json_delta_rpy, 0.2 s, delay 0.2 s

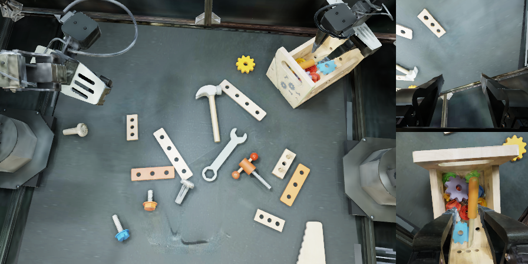R 276 -284 120, -25 35 -90, 81 59 0, 27. L 138 228 167, 42 -15 -90, 43 90 5, 60. Camera -122 -21 711, 29 3 -96, 9 -100 0

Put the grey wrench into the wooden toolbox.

{"right": {"position": {"x": -24.5, "y": 1.6, "z": 11.8}, "rotation": {"roll": -1.1, "pitch": -1.6, "yaw": 1.3}, "grip": 0.54}}
